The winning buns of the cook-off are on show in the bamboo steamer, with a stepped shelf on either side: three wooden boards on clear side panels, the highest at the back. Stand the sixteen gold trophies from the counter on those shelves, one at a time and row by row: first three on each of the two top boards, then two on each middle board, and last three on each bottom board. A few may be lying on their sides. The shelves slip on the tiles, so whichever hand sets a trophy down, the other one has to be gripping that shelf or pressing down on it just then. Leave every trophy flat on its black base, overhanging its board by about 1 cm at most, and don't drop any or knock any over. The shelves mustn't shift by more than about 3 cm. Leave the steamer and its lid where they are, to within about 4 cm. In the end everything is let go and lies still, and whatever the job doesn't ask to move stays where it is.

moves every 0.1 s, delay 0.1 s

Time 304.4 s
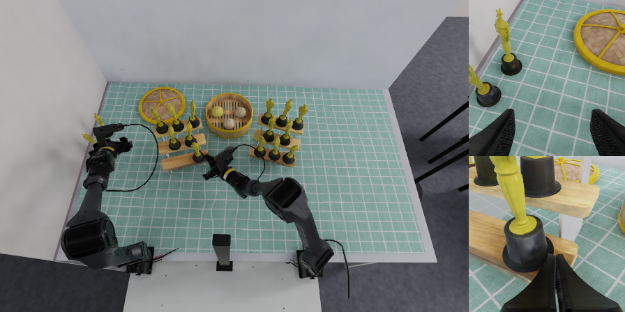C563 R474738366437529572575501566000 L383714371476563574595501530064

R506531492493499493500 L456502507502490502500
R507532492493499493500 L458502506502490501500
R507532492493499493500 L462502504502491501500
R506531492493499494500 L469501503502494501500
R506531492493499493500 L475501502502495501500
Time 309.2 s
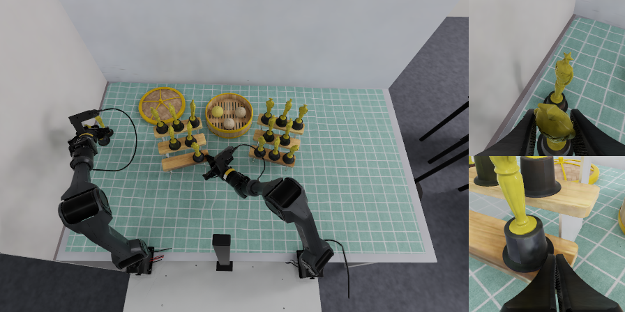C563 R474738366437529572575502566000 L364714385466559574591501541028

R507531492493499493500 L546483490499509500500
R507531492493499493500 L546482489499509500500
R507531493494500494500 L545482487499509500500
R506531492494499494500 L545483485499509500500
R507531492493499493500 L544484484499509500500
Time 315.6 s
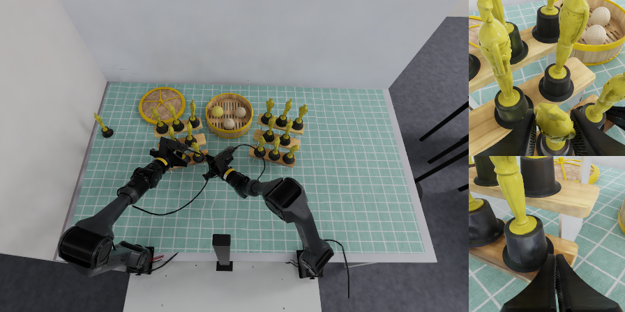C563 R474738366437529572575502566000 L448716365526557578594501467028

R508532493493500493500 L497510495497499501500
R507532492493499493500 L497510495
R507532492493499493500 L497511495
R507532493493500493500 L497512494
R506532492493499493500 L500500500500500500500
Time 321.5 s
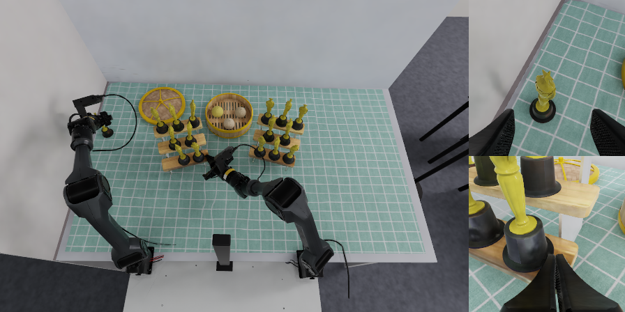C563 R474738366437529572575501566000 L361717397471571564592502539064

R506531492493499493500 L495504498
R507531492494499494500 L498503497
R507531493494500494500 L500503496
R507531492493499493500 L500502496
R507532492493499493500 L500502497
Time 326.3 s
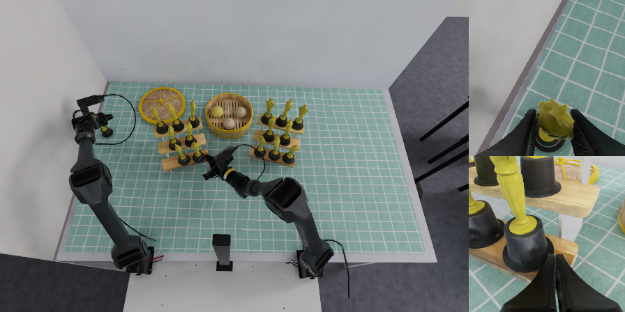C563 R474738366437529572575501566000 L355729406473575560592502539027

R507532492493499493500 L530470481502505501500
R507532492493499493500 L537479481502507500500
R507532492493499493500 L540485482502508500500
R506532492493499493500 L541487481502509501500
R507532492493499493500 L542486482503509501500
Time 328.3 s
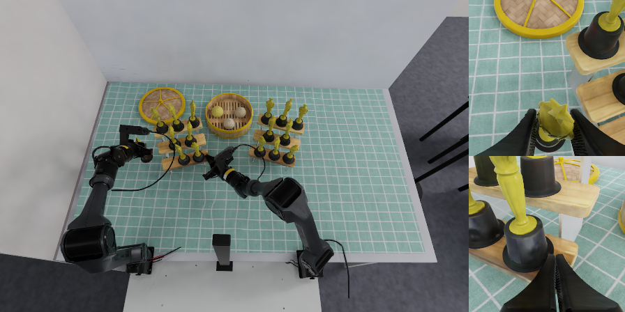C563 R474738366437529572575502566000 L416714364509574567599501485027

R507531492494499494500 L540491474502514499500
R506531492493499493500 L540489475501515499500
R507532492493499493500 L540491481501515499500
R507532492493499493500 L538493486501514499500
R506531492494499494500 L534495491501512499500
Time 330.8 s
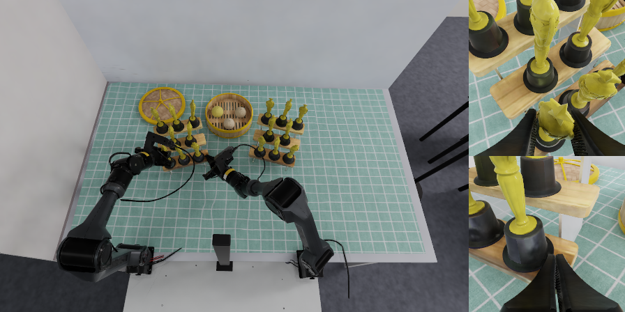C563 R474738366437529572575502566000 L437714360526573563592501461027

R506531492493499493500 L501498502
R506532492493499493500
R506531492493499493500
R507531492494499494500
R507531493494499494500 L498501499
R506531492493499493500 L496503498500499500500
R507532492493499493500 L495503497
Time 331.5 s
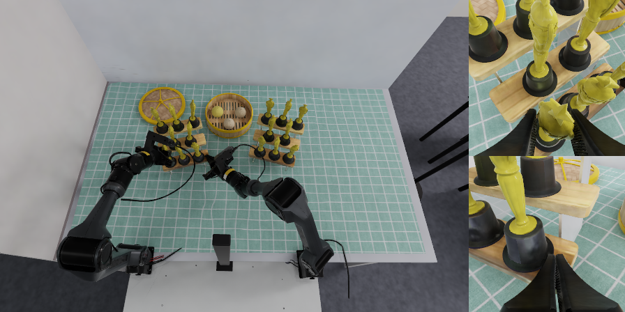C563 R474738366437529572575502566000 L437713361527572564592501460027

R507532492493499493500 L494506496
R506531492493499494500 L494509496
R506531492493499493500 L495508496
R507532492493499493500 L496509497
R507532492494499493500 L496509497
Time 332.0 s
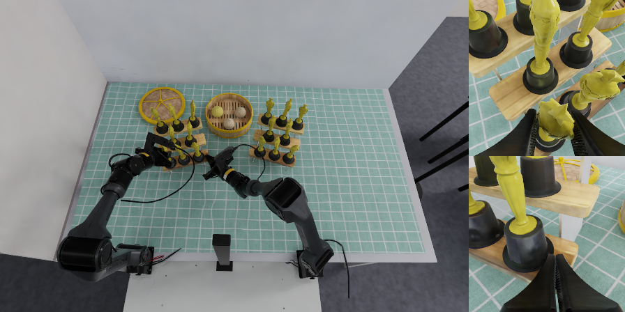C563 R474738366437529572575502566000 L437716360527572564592501460027

R506531492494499494500 L496509497
R506531492493499493500 L496509496
R507532492493499493500 L497509496
R507532492493499493500 L497509496
R506531492493499494500 L497509496
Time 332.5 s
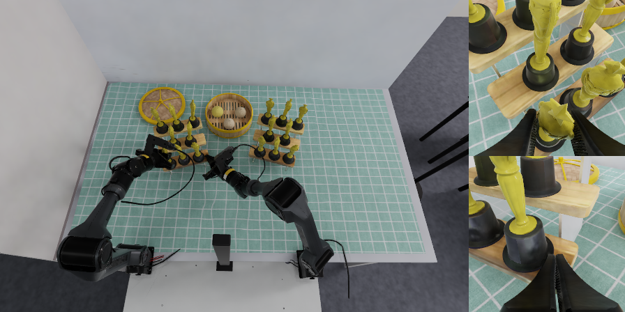C563 R474738366437529572575502566000 L436717360527572564592501460027

R507532492493499493500 L497510495
R507532492493499493500 L497511494
R507532492493499493500 L500500500500500500500
R506531492494499493500
R506531492494499493500
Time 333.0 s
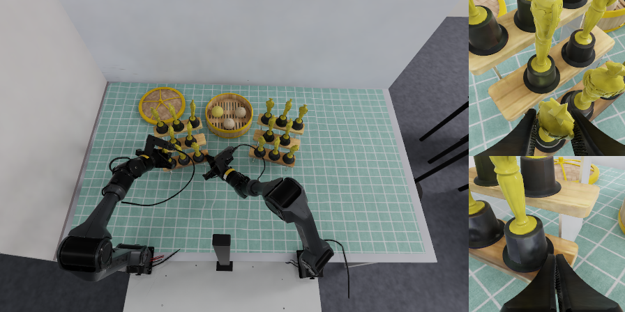C563 R474738366437529572575502566000 L436717360527570566592501461027

R507531492493499493500 L499502499
R507532493493500493500 L499502499
R507532492493499493500 L498502499500500500517
R507531493494499493500 L499501499500500500517
R507531493494500494500 L499501499500500500510
R506531492493499493500 L498502499
R507532492493499493500 L498502499
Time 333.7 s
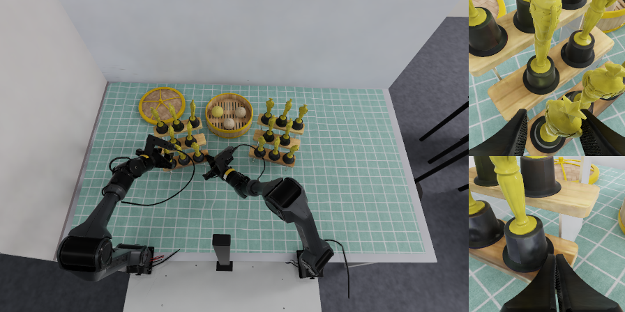C563 R474738366437529572575502566000 L437717360527570566592501460043

R507532493493500493500 L498501499
R507531493494499494500 L494494488
R507531493493499493500 L490487477499498500500
R507532493493500493500 L488481466499498500506
R507532492493499493500 L487481459498498500506
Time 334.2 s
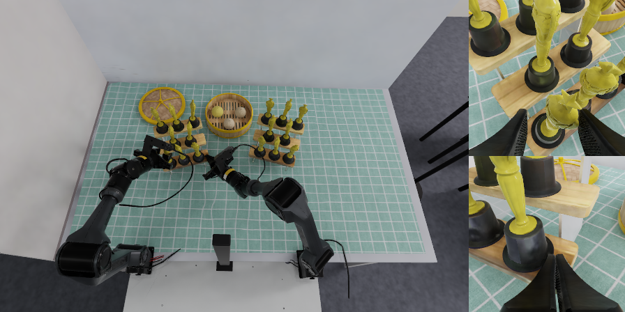C563 R474738366437529572575502566000 L435712356527569567592502461045

R506531492494499494500 L490489468
R508512492494500494500 L492485464498499500507
R509494490493499493500 L493479458498500500507
R514483485494500493500 L494479456498500500509
R516473483496500496500 L496484460497501501506
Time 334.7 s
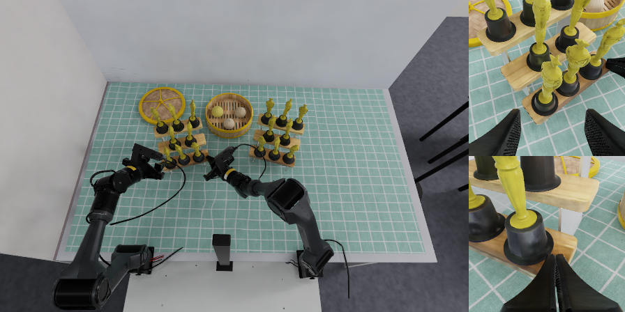C563 R477736363439537570575501566000 L431703341527569567592501461058

R516465484 L497486466
R522473480 L497491477
R526484475 L497496487
R527493473 L497499493
R522495478 L497500496
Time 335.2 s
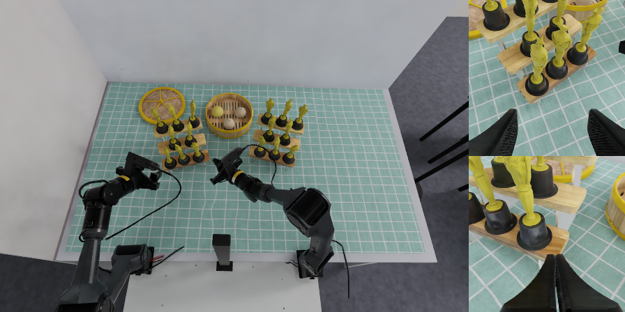C563 R485728354439540569575501566000 L431700335528570565591501460059

R517493484 L498500496
R513492487 L498500496
R511493489 L497500496
R509494491 L497500496
R507494493 L498500496
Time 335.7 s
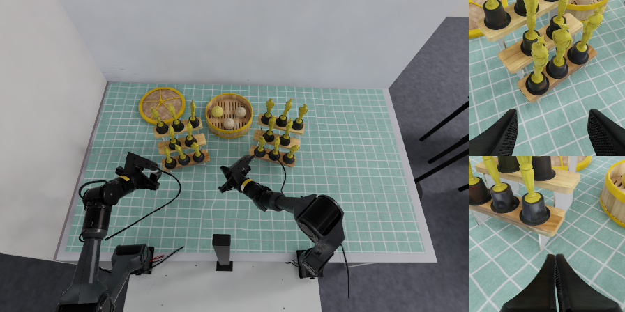C563 R491728348440540569575501566000 L431700334528570565592501460059

R506494494 L498500496
R506494495 L498500496
R506494495 L498500496
R506494495 L498500496
R504494496 L498500496
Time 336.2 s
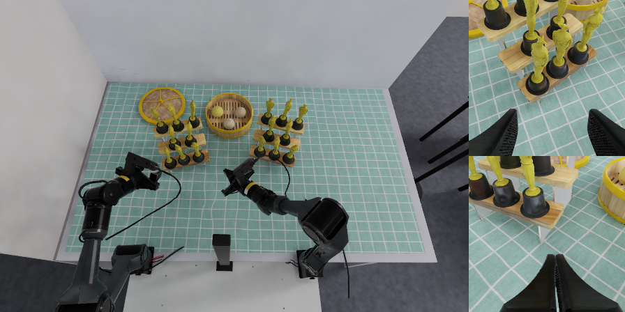C563 R494727344439540569575501566000 L431700334528570566592501460059

R501494498 L498500496
R499495500 L498500496
R499495501 L498500496
R499495501 L498500497
R500495501 L499501498
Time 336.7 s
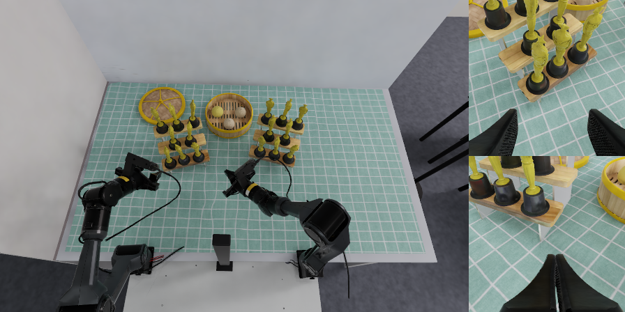C563 R494727344439539569575501566000 L431699334527570566592502460059

R500495501
R499495501
R499496500
R499496500
R500495501
R500495501
R500495501
R499496500
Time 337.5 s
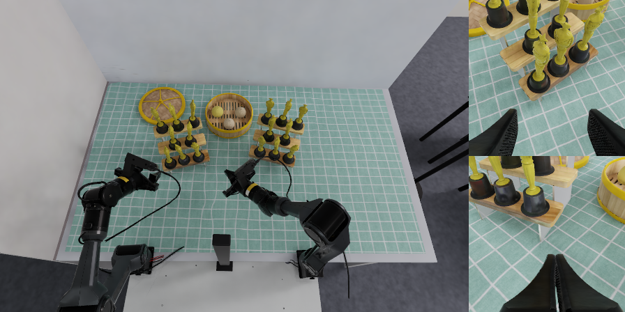C563 R494727344439539569575501566000 L430699334527571566592502461059

R499496500
R499495500
R500495501
R500495501
R500496501
R500496501
R499495501
R499495500
R499496500
R499496501
R500496501
R500495501
R500496501501500502540
R499496500501500502540
R499495500501500502540
R499495500501500502525
R500496501501500502512
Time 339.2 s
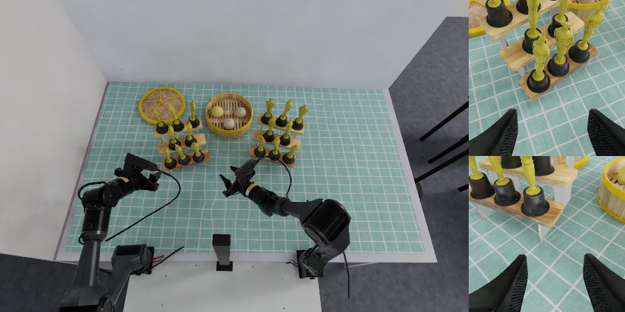C563 R494727344439539569575501566056 L430699334527571566592502461059

R500496501
R500496501
R499496500
R499496500
R499496500
R499496501
R500495501
R500496500
R499497500
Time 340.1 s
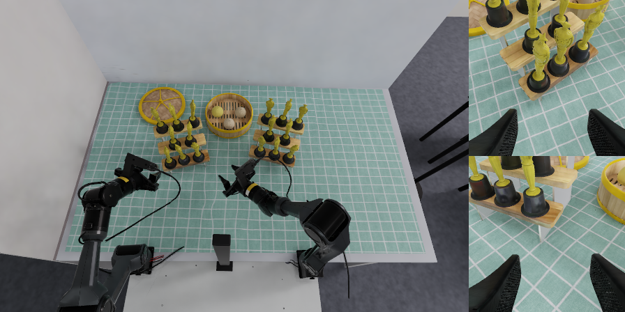C563 R494727344439539569575501566059 L430699334527571566592502461059

R499497500
R499497500
R500497500
R500497501
R499497500
R499498500
R499498500
R500498500
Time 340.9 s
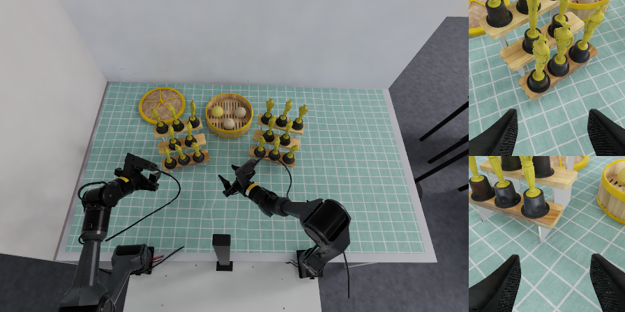C563 R494727344439538569576501566059 L430699334527571566592502461059

R500498500
R499498500
R499498500
R499498500
R500498500
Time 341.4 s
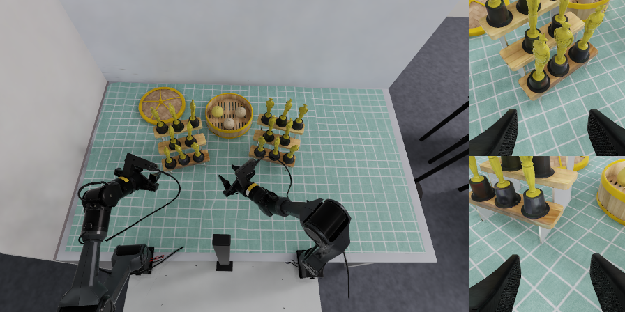C563 R494727344439538569576501566059 L430699334527571566592502461059

R500498501
R499498500
hold
hold
hold
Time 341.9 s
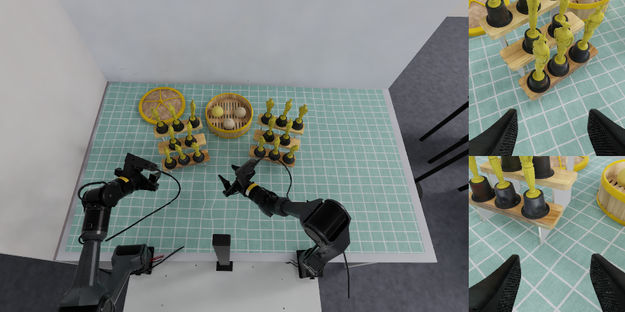C563 R494727344439538570576501566059 L430699334527571566592502461059

hold
hold
hold
hold
hold
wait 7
done
